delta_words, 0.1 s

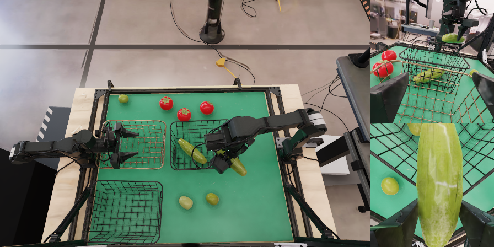R 171 859 250, 6 99 -11, 73 3 69, 45. L -209 869 318, 100 7 6, 7 -17 -98, 80. Camera 1033, -1 90 43, 100 1 0

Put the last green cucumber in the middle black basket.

R left 16 down 8 away 31 tipright 1 close 21 L tipaway 0
